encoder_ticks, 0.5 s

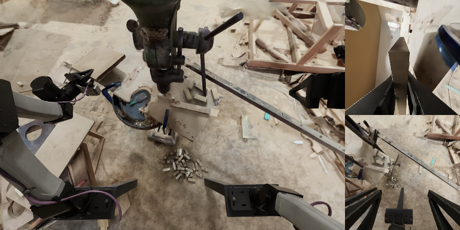R joints -13 74 90 -79 -7 -11, 272 -350 314, 46 2 -89, 1 -100 -2, 90. L joints 19 133 56 65 50 90, 506 349 81, 85 -51 -14, -20 -7 -98, 18. Camera 107 -3 612, 35 -1 -94, -1 -100 1
1902,2886,3069,1148,1968,1921,90,2265,3558,2681,2789,2613,3071,18

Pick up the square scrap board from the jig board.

1902,2886,3069,1148,1968,1921,90,2226,3308,2502,2734,2456,3082,0
